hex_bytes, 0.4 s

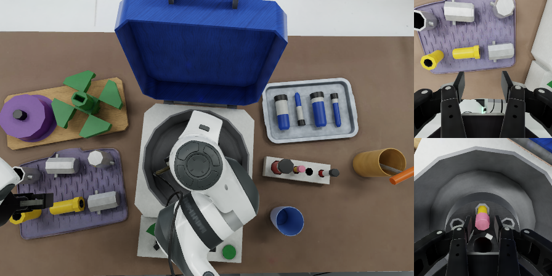R -29 711 81, -8 98 18, 90 -1 44, 38. L -350 579 -44, 0 100 -1, 100 1 7, 51. Camera 851, 2 99 16, 100 -2 0

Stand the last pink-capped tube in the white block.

8047FD8027FF7FE7FF9158008008008008008006B2
